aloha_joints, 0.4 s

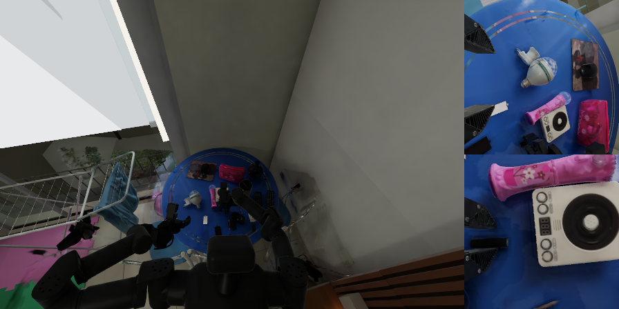R joints -59 -4 65 -56 -127 45 -77, 479 34 23, 10 1 -100, 5 -100 -1, 27. L joints -55 107 -66 -155 114 23 43, 340 269 226, 64 -11 -76, -17 -99 0, 69. Camera -54 -2 1260, 65 0 -76, 2 -100 2
[-0.956, 1.870, -1.157, -2.699, 1.988, 0.399, 0.746, 0.64, -1.034, -0.076, 1.130, -0.983, -2.220, 0.789, -1.346, 0.25]

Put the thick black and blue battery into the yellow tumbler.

[-0.956, 1.870, -1.157, -2.699, 1.988, 0.399, 0.746, 0.64, -1.062, -0.084, 1.209, -0.974, -2.253, 0.758, -1.305, 0.25]
